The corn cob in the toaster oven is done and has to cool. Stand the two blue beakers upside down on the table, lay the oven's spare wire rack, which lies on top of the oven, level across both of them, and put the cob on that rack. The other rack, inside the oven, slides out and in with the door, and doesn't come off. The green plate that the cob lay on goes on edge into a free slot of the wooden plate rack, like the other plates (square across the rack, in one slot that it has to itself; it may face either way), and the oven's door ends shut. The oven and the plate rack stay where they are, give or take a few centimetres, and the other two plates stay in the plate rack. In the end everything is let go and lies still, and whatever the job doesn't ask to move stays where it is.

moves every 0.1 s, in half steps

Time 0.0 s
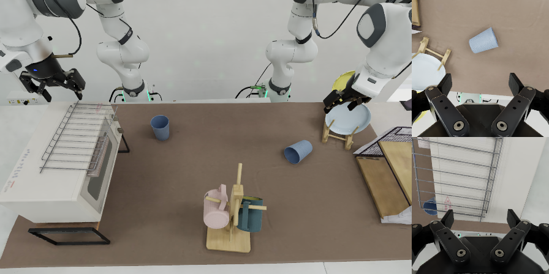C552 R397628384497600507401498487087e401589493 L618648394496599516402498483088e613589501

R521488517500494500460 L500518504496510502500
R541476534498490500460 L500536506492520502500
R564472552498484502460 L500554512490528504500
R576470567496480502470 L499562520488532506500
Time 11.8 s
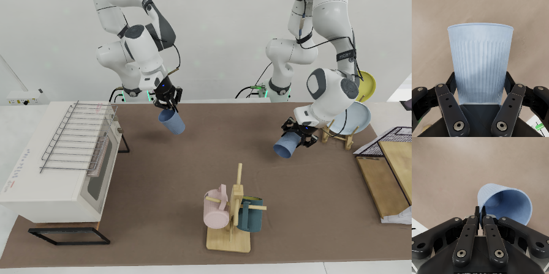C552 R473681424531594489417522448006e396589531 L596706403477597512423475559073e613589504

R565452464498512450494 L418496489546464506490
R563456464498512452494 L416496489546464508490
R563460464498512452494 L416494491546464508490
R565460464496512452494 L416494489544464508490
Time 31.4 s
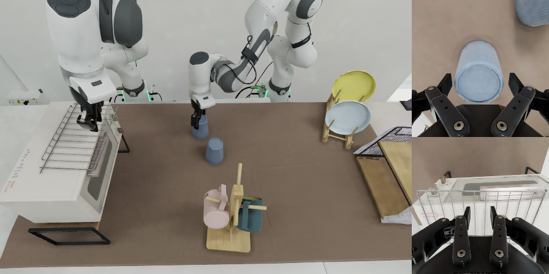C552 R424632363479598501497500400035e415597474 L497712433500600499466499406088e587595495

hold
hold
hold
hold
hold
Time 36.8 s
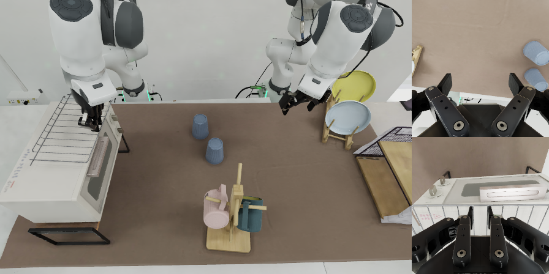C552 R423634363478598501497500400025e415597475 L580646390498599515402501481088e607591495

L504492492500504506500
L498496494500502506500
R500502504 L496496496500502506500
R500502504 L496496496500502506500
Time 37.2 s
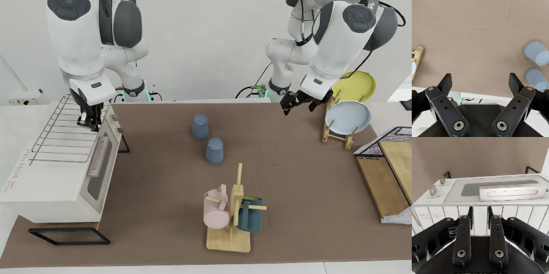C552 R423633362479598501496500400025e415597474 L581646389498599516402501482088e607591494

R500502504 L496496496500502506500
R500502504 L496496498
R500502504 L496498498
R500502504
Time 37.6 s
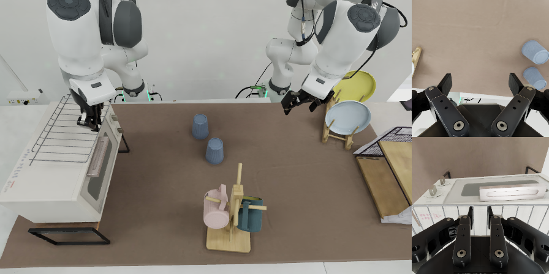C552 R423633362479598501496500400025e415597474 L581645389496599516402499482088e607591494

R500502504 L496500500
R500502504
R500502504
hold
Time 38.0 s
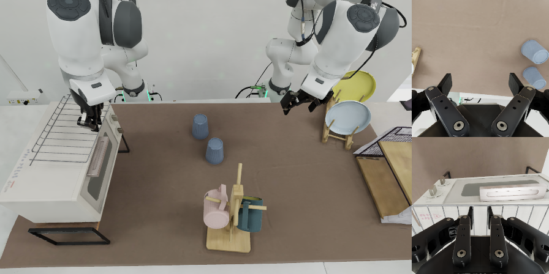C552 R423634362479598501496500400025e415597474 L581645389496599516402499483088e607591494

hold
hold
hold
hold
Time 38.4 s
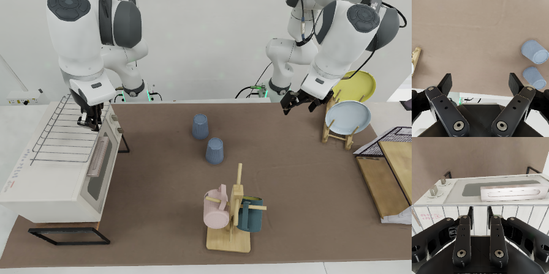C552 R423634363479598501496501400025e415597475 L581645389496599516402499483088e607591494

hold
hold
hold
R502500496
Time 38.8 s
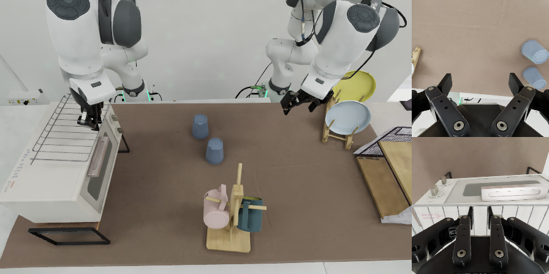C552 R423633363479598501496501400025e414596475 L581645389496599516402499483088e607591494

hold
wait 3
R524488513500496500490
R547478528500494500490
R547478530500494500490
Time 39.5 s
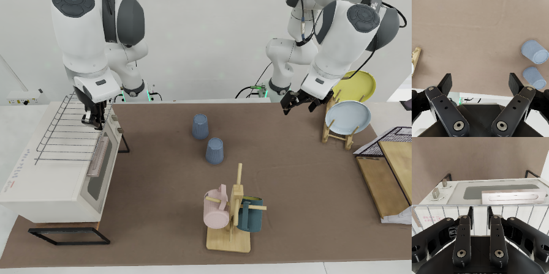C552 R426633364480598500498500400025e415596476 L581645389496599516402499483088e607591494

R555474540500494502490
R558474548500494502490
R564476554502492504490
R568482561502492506490
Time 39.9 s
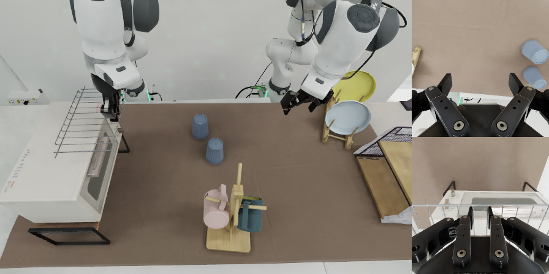C552 R438629370482598499505500400025e416595479 L581645389496599516402499483088e607591494

R568486563502492506490
R568492563500492506490
R540496546500496506490
R538502545500496506490
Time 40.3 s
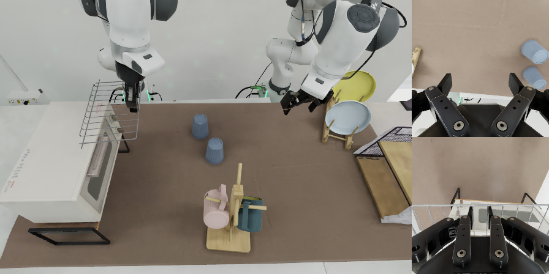C552 R450628377482598498511500401025e417593483 L581645389496599516402499483088e607591494

R542508546500496506490
R554512550500494506490
R541508538500496506490
R543514538498496506490
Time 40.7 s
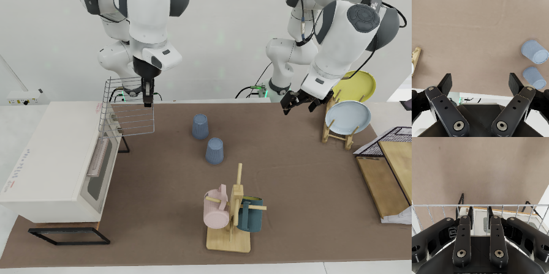C552 R460629384481598498516501401025e417592486 L581645389496599516402499483088e607591494

R545520536498496504490
R552526542496494504490
R537520531496496504490
R539524533496496504490
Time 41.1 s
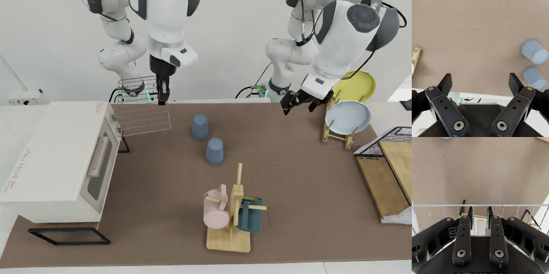C552 R468632389482598497520501402025e418592488 L581645389496599516402499483088e607591494

R539530535496496504490
R549536538496496504490
R535528529496498506490
R535534529496496506490
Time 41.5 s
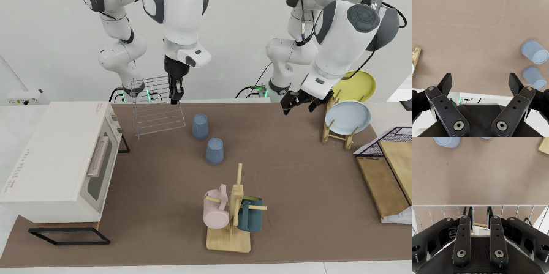C552 R477638396482598496524501403025e418591491 L581645389496599516402499483088e607591494

R537538527496496504490
R545546532496494504490
R529534523
R531538525496498504490
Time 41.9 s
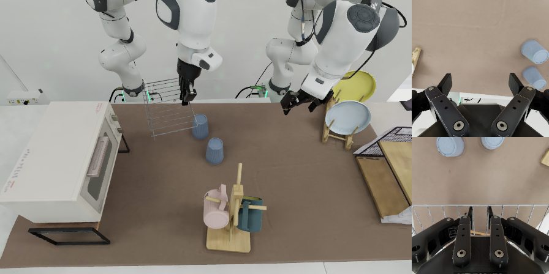C552 R485644400481598496528501404025e419591492 L581645389496599516402499483088e607591494

R533542525496498504490
R541550530496496504490
R527538521
R529544521496498504490
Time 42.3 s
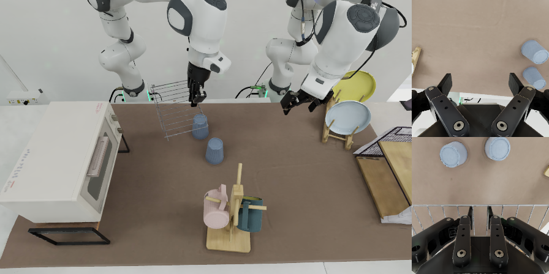C552 R492651405481598495531501405025e420591493 L581645389496599516402499482088e607591494

R531548517496498502490
R539558522496496502490
R530544513
R531550515496498504490
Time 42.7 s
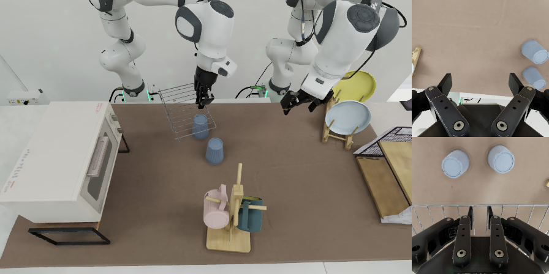C552 R499659411482598494535501406025e421591494 L581645389496599516402499482088e607591494

R536554513496498504490
R544564514496498504490
R534552505
R536558505496498504490
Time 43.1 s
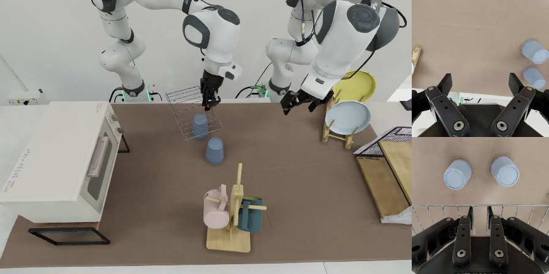C552 R505667416483598494538501407025e422591494 L581645389496599516402499482088e607591494

R538562503496498504490
R544570508496496504490
R532556501496498504490
R534560501496498504490
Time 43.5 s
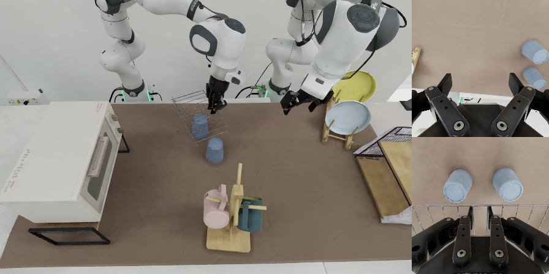C552 R511676419483598493541501409025e425592493 L581645389496599516402499482088e607591494

R536564501496498504490
R542572506496498504490
R532556499496500504490
R532564499496500504490
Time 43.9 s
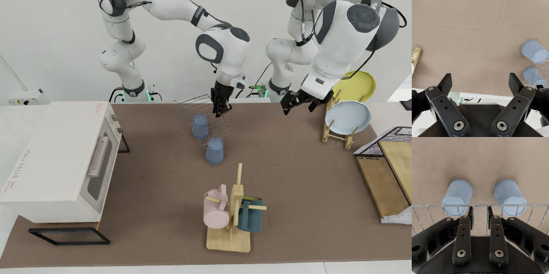C552 R516684423483598493543501410025e428593492 L581645389496599516402499482088e607591494

R532568497494500504490
R524556493494500504490
R518564491496500504490
R513568486
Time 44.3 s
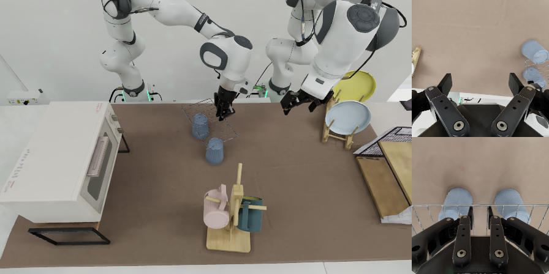C552 R520693425483598492545501411025e432595491 L581645389496599516402499482088e607591494

R507566482496502504490
R503564480496504504490
R503554480496504504490
R503544480496504504490
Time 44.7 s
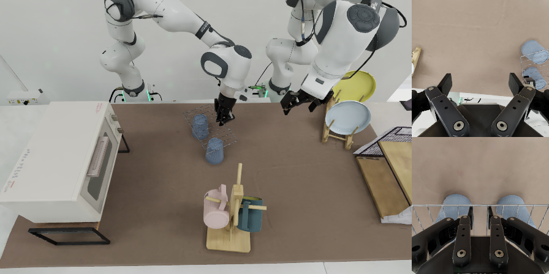C552 R520702425483598492545501411025e434597489 L581645389496599516402499482088e607591494

R501528480496504502490
R501516480496504502490
R501508480496504502490
R499506478496504502490
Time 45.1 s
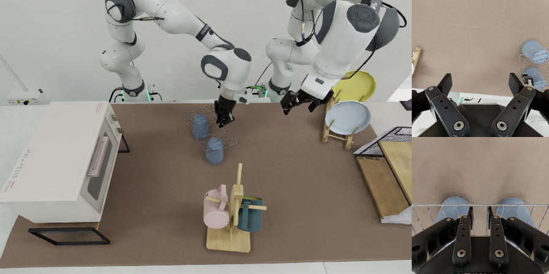C552 R520704426483598492545501411025e435597489 L581645389496599516402499482088e607591494

R499506478496504504514
R499506478496504504513
R501506480496502502513
R503504484498502502506
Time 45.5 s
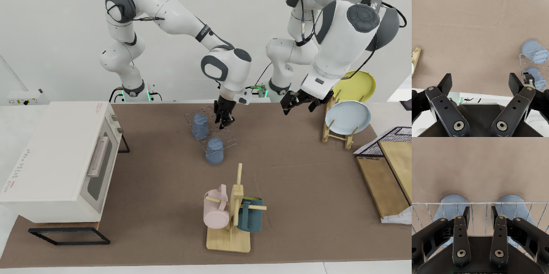C552 R520704424482598491544500410038e435597489 L581645389496599516402499482088e607591494

R504504488
R506502492
R506500496
hold
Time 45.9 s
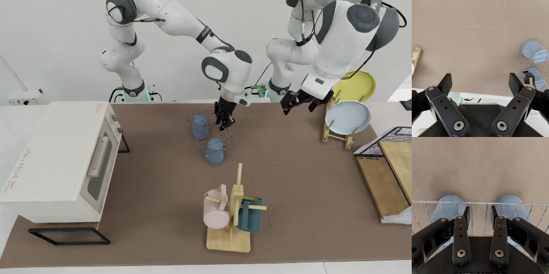C552 R520705423482598490544499410037e436598488 L581645389496599516402499482088e607591494

hold
hold
R496498504
R496476504
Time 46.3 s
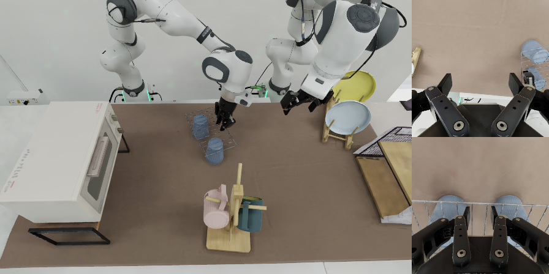C552 R521705423482598490544499410037e436598487 L581645389496599516402499482088e607591494

R496452504
R498418504
R498390504
R494408508
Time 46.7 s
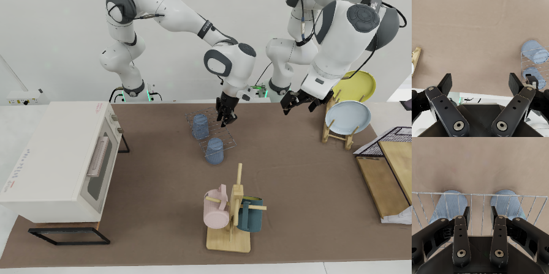C552 R521695422480598490543499409037e435598488 L581645389496599516402499482088e607591494

R492438510
R492472510
R492494510
R492498510504496498500
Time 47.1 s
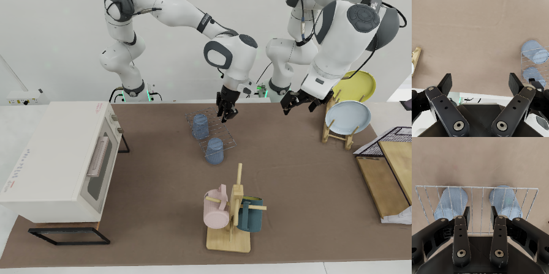C552 R521690422481598489542498409037e434597489 L581645389496599516402499482088e607591494

R492498510504496498500
R492498510
R494498510
R494498510
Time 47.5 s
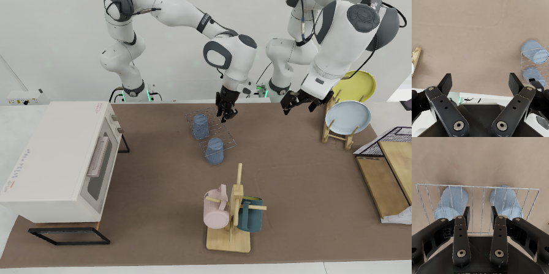C552 R521690422481598490544500410037e433596489 L581645389496599516402499482088e607591494

R496498508
R498498506
hold
hold
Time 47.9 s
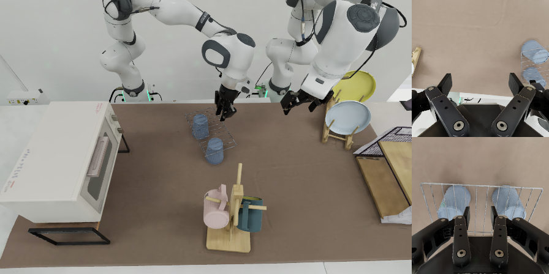C552 R520689423481598491544500410037e432596490 L581645389496599516402499482088e607591494

R504504496
R504504496
R504504496
R504502498
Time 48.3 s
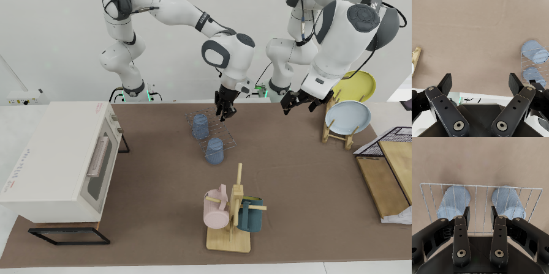C552 R520689423482598491544500410037e432596490 L581645389496599516402499482088e607591494

R504502498
hold
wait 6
R481488481496510500462
R459476464494520500462
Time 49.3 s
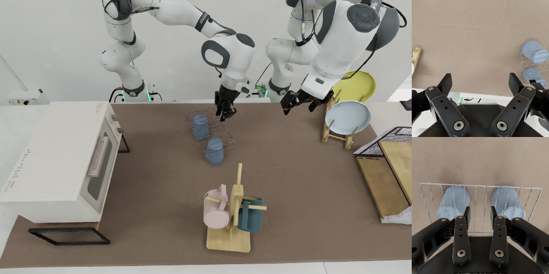C552 R520689422482598491543499410028e432595490 L581645389496599516402499482088e607591494

R457474464494522500463
R444462456492528500480
R434452455490532500500
R422446453488536502500
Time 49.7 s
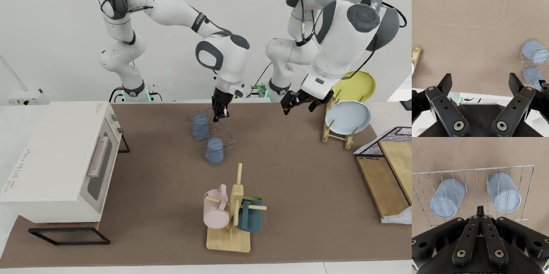C552 R515687416482598491534497406000e430595489 L581645389496599516402499482088e607591494

R435454468490530502500
R429456467490530502500
R425456465488532504500
R416454459488536504500
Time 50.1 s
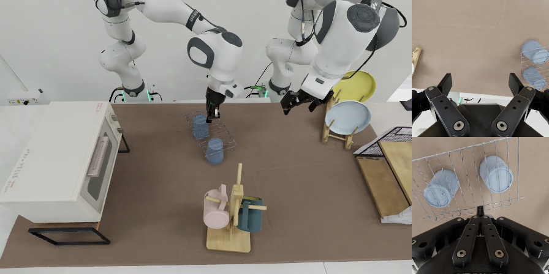C552 R506681409482598490518493402000e426593490 L581645389496599516402499482088e607591494

R427462467490528504500
R425458465488530504500
R421456463488532504500
R414452457486536505500
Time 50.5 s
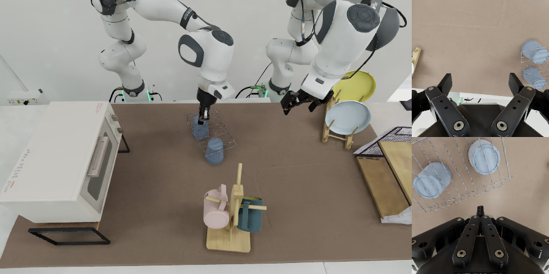C552 R499676403482598489506490401000e423592491 L581645389496599516402499482088e607591494

R427460467488528506500
R427458465488530506500
R425454461488532506500
R418450455486538505500
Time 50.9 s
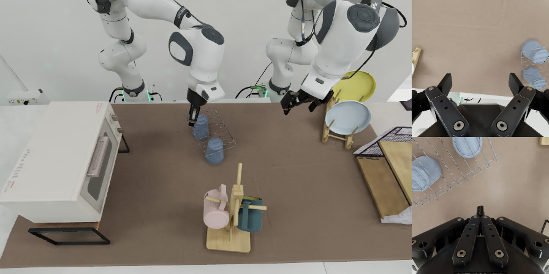C552 R489672397480597488490486401000e420591491 L581645389496599516402499482088e607591494

R431456463488530504500
R431452459488530504500
R430448457488532504500
R420444451488538506500
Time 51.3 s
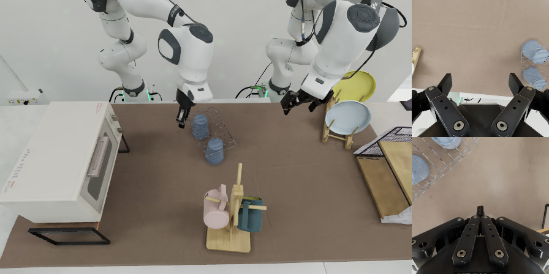C552 R480667391479597487476483404000e418591491 L581645389496599516402499482088e607591494

R435452460490530506500
R434450457490530506500
R432450455488532506500
R424446449488538506500
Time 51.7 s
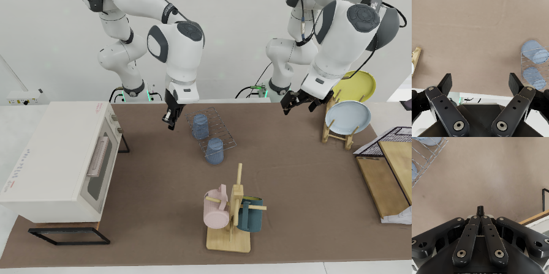C552 R472662384478597487463479409000e417591490 L581645389496599516402499482088e607591494

R437454460490530506500
R436454458490532506500
R434452453488534506500
R426448447488538506500
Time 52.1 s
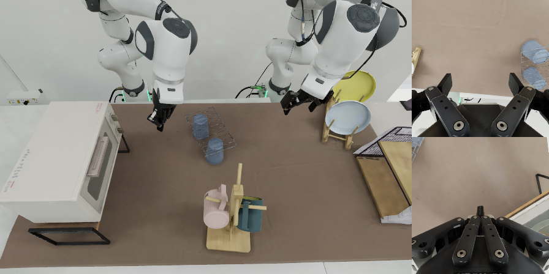C552 R463656379477596486451476416000e415591489 L581645389496599516402499482088e607591494

R440458456490530506500
R438458452490532506500
R436458448490534508500
R428454441490538508500
